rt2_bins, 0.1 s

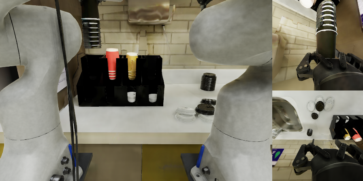R 354 -284 396, 50 2 -87, -2 100 0, 88. L 542 228 462, 74 45 -50, -52 85 -1, 70. Camera -324 -5 340, 94 1 -34, 1 -100 0

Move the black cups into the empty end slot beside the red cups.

0 128 128 128 128 128 128 0 128 129 125 128 128 128 169
